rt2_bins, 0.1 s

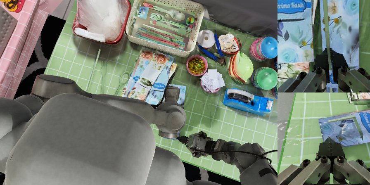R 173 -167 9, 0 74 -67, 100 0 0, 0. L 273 -104 15, 22 0 -98, 23 -97 5, 4. Camera 65 -57 1495, 15 5 -99, 34 -94 0

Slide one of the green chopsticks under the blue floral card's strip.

0 128 128 128 128 128 128 255 126 128 128 128 129 128 255
